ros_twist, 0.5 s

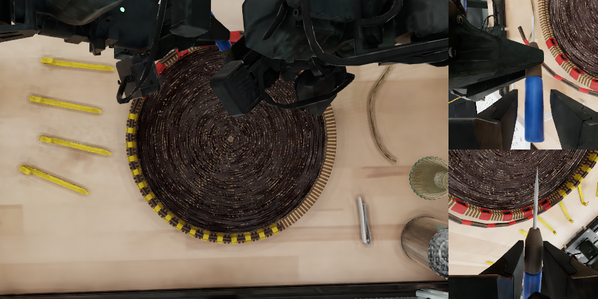R -20 -25 182, 1 58 -82, -64 63 44, 13. L 5 2 194, -4 -82 -57, 1 57 -82, 25. Camera -127 -4 701, 0 -1 -100, -2 -100 1

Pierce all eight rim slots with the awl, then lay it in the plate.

right_twist: {linear: {x: 0.000, y: 0.000, z: 0.000}, angular: {x: 0.00, y: 0.00, z: 0.00}}
right_gripper: {position: 0.028}
left_twist: {linear: {x: 0.001, y: -0.002, z: -0.003}, angular: {x: 0.00, y: -0.02, z: 0.00}}
left_gripper: {position: 0.000}
